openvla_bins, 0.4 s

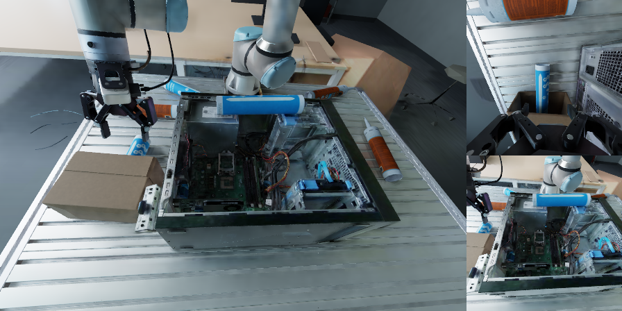R -260 -41 453, -10 85 53, 99 8 6, 88. Camera 486, 10 -60 -80

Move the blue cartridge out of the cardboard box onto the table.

127 129 130 128 128 128 255
